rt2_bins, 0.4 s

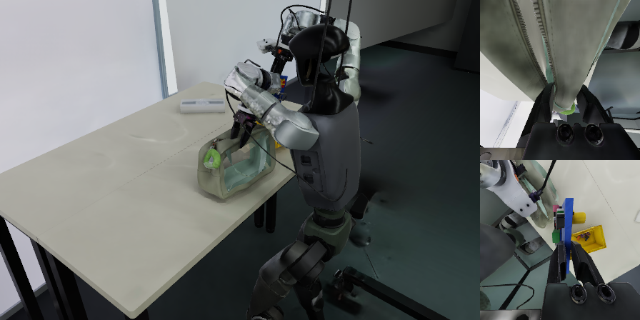R 247 -147 291, 20 28 -94, 81 -59 0, 8. L 232 65 154, 11 37 -92, -99 11 -8, 28. Camera -434 949 760, 51 -69 -52, -80 -60 0

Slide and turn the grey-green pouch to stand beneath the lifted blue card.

0 128 128 128 128 128 128 255 128 128 121 128 128 128 255
